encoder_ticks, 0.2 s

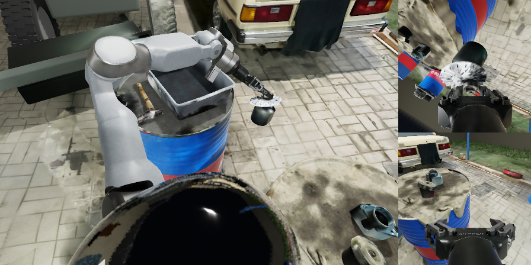R joints -143 49 112 120 55 -31 -49, 297 -474 168, 77 30 -57, 36 -93 -1, 102. L joints 95 27 -36 -74 66 -33 -41, 607 429 237, 58 -54 -61, 34 84 -42, 39. Camera -20 -39 866, 37 54 -75, 83 -56 0
415,2603,3320,3416,2676,1701,1488,102,3130,2351,1634,1209,2799,1668,1578,39

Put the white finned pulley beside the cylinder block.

415,2603,3320,3416,2676,1701,1488,102,3174,2398,1611,1163,2767,1710,1582,0
